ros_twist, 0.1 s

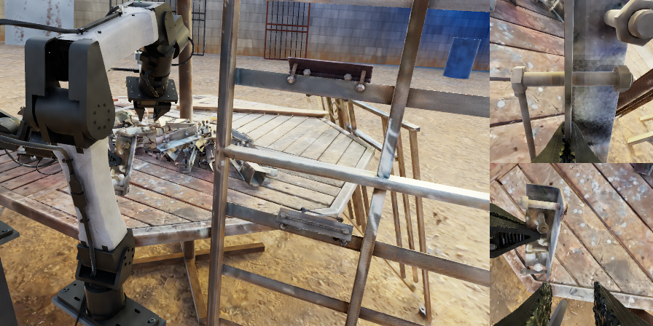R 266 -82 276, 24 46 -85, 81 -58 -8, 30. L 245 12 145, 76 -54 -37, -28 -78 57, 3. Camera -301 -667 519, 80 45 -40, 51 -86 6

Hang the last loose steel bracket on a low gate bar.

right_twist: {linear: {x: 0.000, y: 0.000, z: 0.000}, angular: {x: -0.02, y: 0.05, z: -0.03}}
right_gripper: {position: 0.030}
left_twist: {linear: {x: 0.000, y: -0.004, z: -0.001}, angular: {x: -0.01, y: -0.03, z: -0.02}}
left_gripper: {position: 0.000}
